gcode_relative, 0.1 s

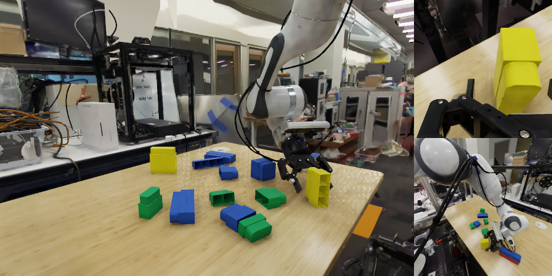R 412 -86 36, -72 34 -61, 43 90 0, 87. Camera 106 499 316, 79 -58 -21, -59 -81 -1

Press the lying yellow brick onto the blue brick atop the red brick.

G91 G1 X0.0 Y0.0 Z0.0 A0.0 B0.0 C0.0 S87.6
